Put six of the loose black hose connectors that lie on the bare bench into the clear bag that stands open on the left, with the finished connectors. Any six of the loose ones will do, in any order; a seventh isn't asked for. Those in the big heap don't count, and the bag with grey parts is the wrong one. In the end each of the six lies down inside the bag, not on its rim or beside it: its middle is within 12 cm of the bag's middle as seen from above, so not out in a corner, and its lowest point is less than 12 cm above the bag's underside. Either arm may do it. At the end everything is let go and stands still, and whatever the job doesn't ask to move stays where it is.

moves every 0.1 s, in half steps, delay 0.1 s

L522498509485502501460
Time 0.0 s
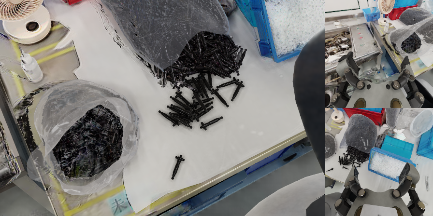C565 R575649394443562554569500572121e661660326 L415674283491528596599498510121e485693198

L547496516471504504460
L562490524464508505460e458450432
L562492524462508504460e438434427
L562498524459512506460
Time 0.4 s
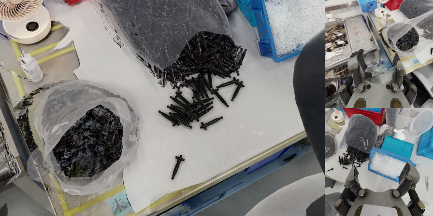C565 R575649394443562554569500572121e661660326 L423673286492546589600499509070e480687191

L562496524460512504460
L561492526460512504470e401406474
L563490526462512504484e394384480
L567498522463514503495
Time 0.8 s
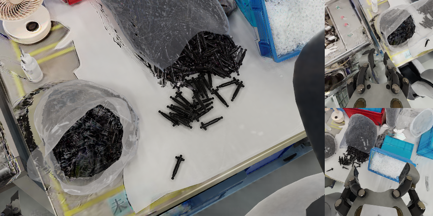C565 R575649394443562554569500572121e661660326 L435671291497569573600502503020e462671185

L569500520465514501500
L567498520469512503500e422374525
L569498516471512504500e433364530
L568504512475512503500
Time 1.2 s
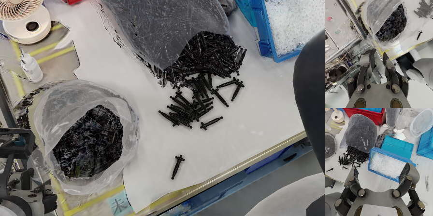C565 R575649394443562554569500572121e661660326 L449671296502584555600501495018e445647188

L569504510478510502500
L570506508480510501500
L566506506481510504500
L566508506484508502500
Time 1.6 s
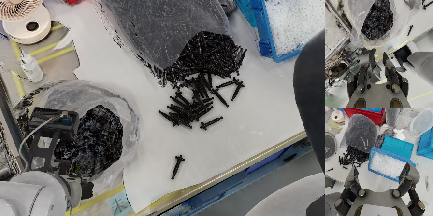C565 R575649394443562554569500572121e661660326 L464672298505591541599500488018e437624197

L566510506486510503500
L568514507487510501500
L568514507489508502500
L567516504490508503500
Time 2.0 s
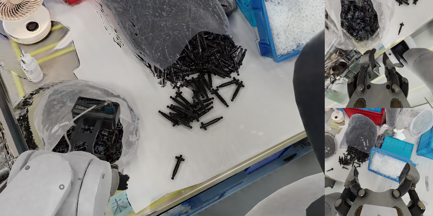C565 R575649394443562554569500572121e661660326 L478673300507594533599499483018e437604210

L567518504491510501500
L567524509491510501500
L565526510493510502500
L561532515496510500500
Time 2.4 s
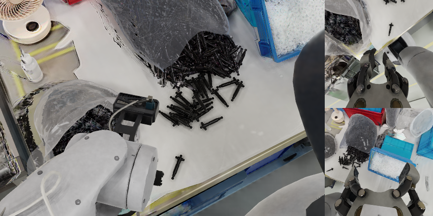C565 R575649394443562554569500572121e661660326 L491677302508596527597498477018e440594224

L557536518498510499500
L548544519500510500500
L543552523503508499500
L531558525504508500500
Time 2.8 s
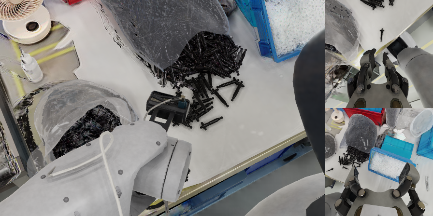C565 R575649394443562554569500572121e661660326 L502685306510596527596498471018e443591240

L521560523504508500500
L511540511
L503534508502502501500
L501536513
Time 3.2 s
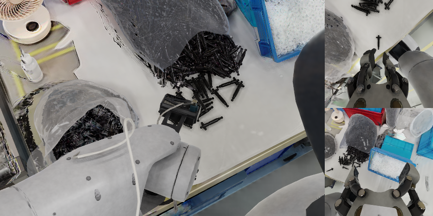C565 R575649394443562554569500572121e661660326 L506694310511595529594499467018e444594250

L501538509503502499500
L500526504e495520513
L499522502
L499520504
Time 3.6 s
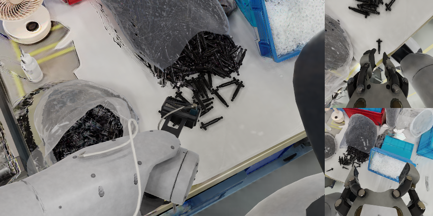C565 R575649394443562554569500572121e661660326 L506700312512594531594499465018e444598253

L499518504
L499516502502502501500
L499514502
L500516500
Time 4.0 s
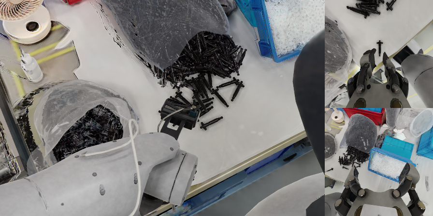C565 R575649394443562554569500572121e661660326 L506703313512594532594500465018e444600255

L500516500
L499510502
hold
hold
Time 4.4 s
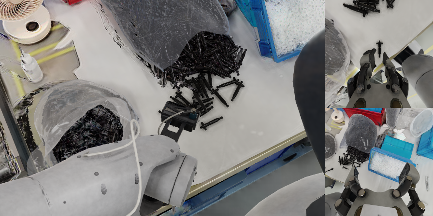C565 R575649394443562554569500572121e661660326 L506705313512594532594500465018e444601256

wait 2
L498506499
L499510497
L499514497
L501514498500502500500
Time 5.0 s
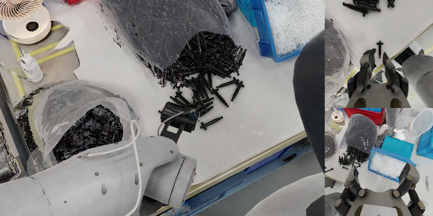C565 R575649394443562554569500572121e661660326 L506707313512594532594500465018e444601257

L499514497
L499514497
L501514498
L501514498
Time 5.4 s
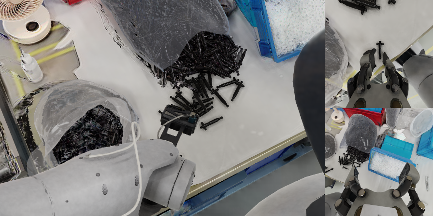C565 R575649394443562554569500572121e661660326 L506709313513594532593500464018e444603258

L500514500
L500514500
L498512499
L499514497
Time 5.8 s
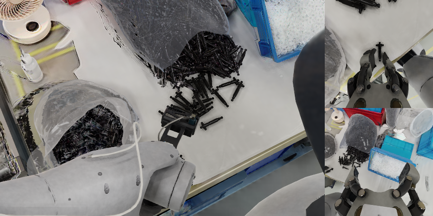C565 R575649394443562554569500572121e661660326 L506711313513594533593500464017e444604259

L500500500500500500500
L500500500
hold
hold
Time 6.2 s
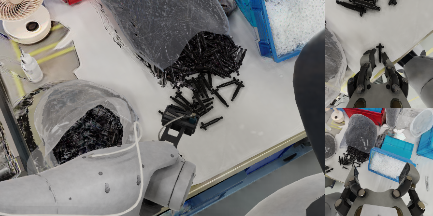C565 R575649394443562554569500572121e661660326 L506711314513593534593500464017e444604260

L501502498500500500483
L501502498500500500483
L501502498500500500493
L499500497500500500495
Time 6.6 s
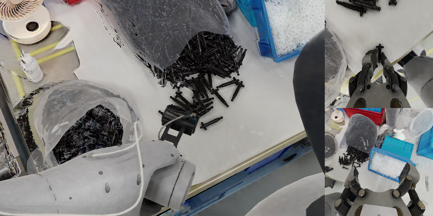C565 R575649394443562554569500572121e661660326 L506712314513593534593500464007e444604260

L499500497500500500495
L501500498500500500495
L501476496
L500450496500498500495
L498410493497490501495
L497388486496482500495
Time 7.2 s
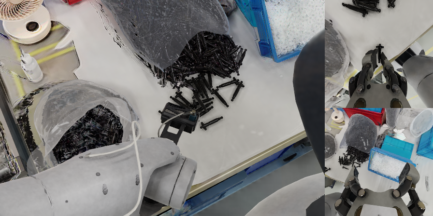C565 R575649394443562554569500572121e661660326 L506705313512594532594500466007e444601255

L480382479497474497495
L460390470496466494495
L472434483499478497495
L494476500
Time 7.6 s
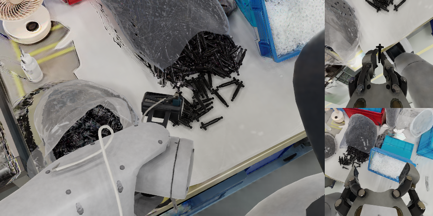C565 R575649394443562554569500572121e661660326 L501685308507595529599497485007e442594240

hold
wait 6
L465472480497490490495
L430446460496478483495
L419446471500476483495
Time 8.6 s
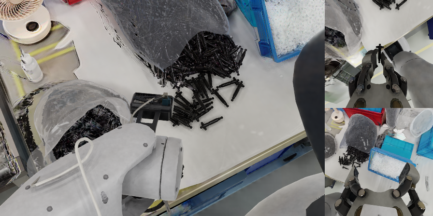C565 R575649394443562554569500572121e661660326 L496680304510596528599493490007e440595232

L433460480504480484495
L458478492504486491495
L457484496504486489495
L441484492504484484495
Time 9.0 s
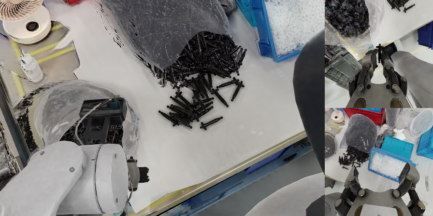C565 R575649394443562554569500572121e661660326 L484673299515594530599484502007e436605212

L428490498511474478495
L426498502513470477495
L440514511515470478495
L450526524519470479495
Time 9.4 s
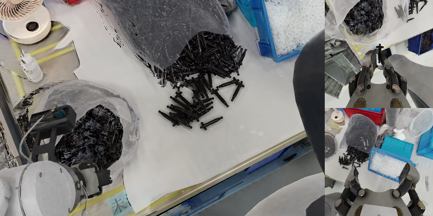C565 R575649394443562554569500572121e661660326 L472671298521590537595472515007e436620199

L467538535522472481495
L478542545524472482495
L493544551525476484495
L503542553525480486495
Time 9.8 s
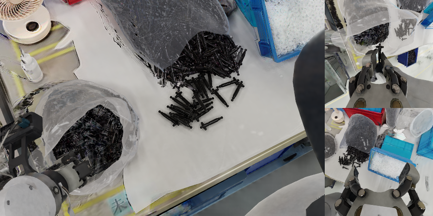C565 R575649394443562554569500572121e661660326 L464678308522577559585455528007e439632193

L509540553521484489495
L512540556521486491495
L510538557520490493495
L508538552517492496495
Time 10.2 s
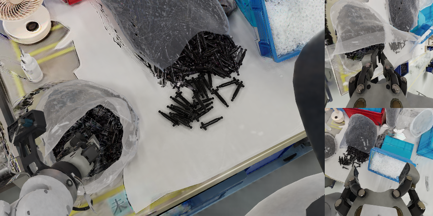C565 R575649394443562554569500572121e661660326 L466683321520562576577442527007e437626198

L501530530507494498495
L503526525504498500495
L501514535511496500495
L502516533511496500495
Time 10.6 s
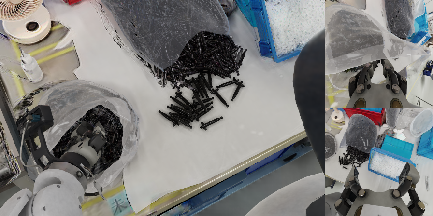C565 R575649394443562554569500572121e661660326 L467687329518555582575439525007e434616210

L503514525507498498495
L501512520504498500495
L499508519
L499508514504500500495
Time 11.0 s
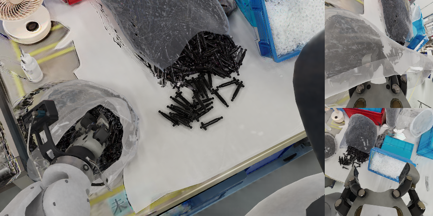C565 R575649394443562554569500572121e661660326 L468689334517550585574437523007e433614218

L497504514
L498506512504498501495
L499504514
L499506513504500500495
